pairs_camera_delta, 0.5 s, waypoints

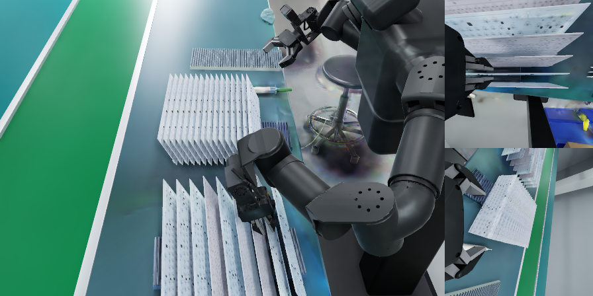R 167 -310 1511, -75 65 13, -41 -61 68, 107. L 110 197 1063, 36 66 66, 93 -32 -18, 17. Camera 983, 0 -74 -67

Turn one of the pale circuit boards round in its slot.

L: position x=+10 y=+11 z=+11 rotation rx=-0.5 ry=+0.0 rz=+0.1 grip=-10
